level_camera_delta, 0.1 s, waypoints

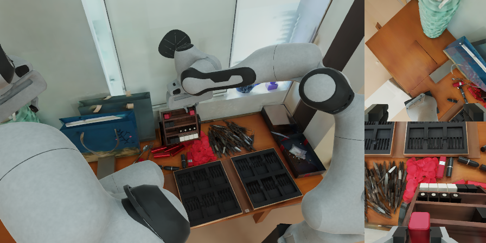R 39 766 724, 11 98 -17, -95 6 -29, 20. L -414 458 395, 0 100 0, 48 0 88, 78. Camera 965, 0 76 65, 100 0 0

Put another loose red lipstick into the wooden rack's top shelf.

R498498502500500501496 L500499500500500500500
